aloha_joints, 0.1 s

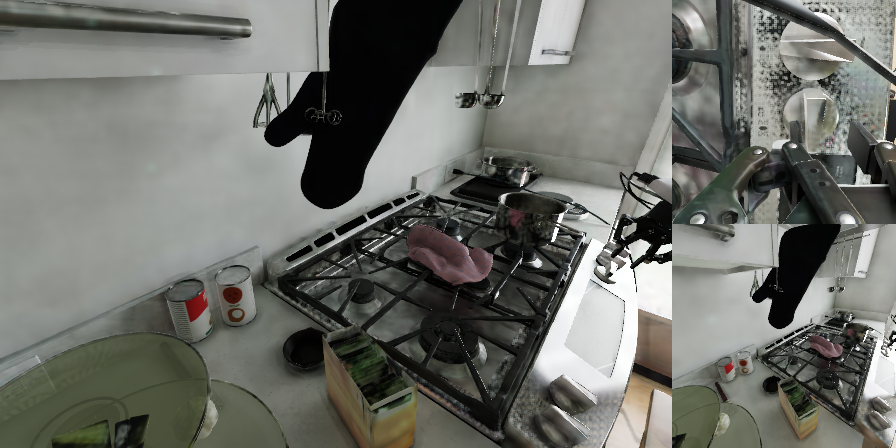R joints 16 -35 -79 -144 -25 143 -140, 282 -403 79, 34 2 -94, -94 -9 -34, 39. Camera 274 561 503, 65 -62 -43, -69 -72 -1
[0.279, -0.615, -1.374, -2.507, -0.441, 2.490, -2.435, 0.45]

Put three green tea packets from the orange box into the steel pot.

[0.045, -0.745, -1.108, -2.492, -0.427, 2.274, -2.400, 0.44]
